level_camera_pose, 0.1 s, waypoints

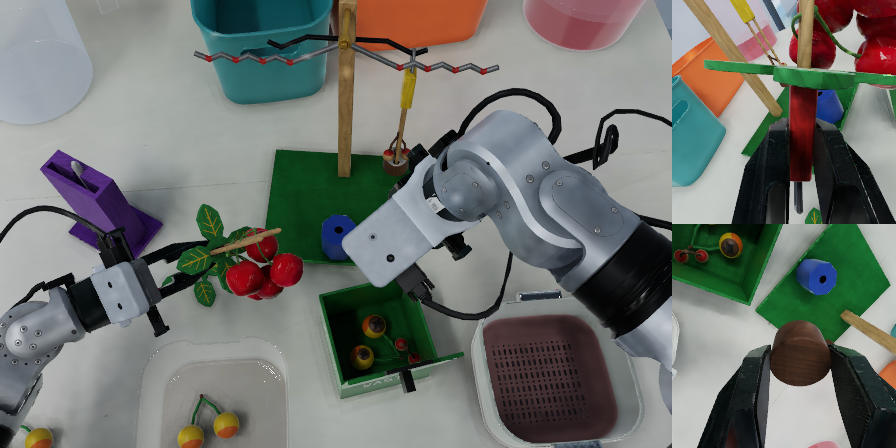R 66 482 247, -21 95 22, -64 -30 71, 32. L -129 544 244, 85 13 51, 39 49 -78, 12. Camera 682, 0 89 45, 100 0 0
R517621312479595522436470571032 L468636311585513551539549422012

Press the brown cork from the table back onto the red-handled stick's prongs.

R504605305462588527422454542012 L468636311585514552540549422000
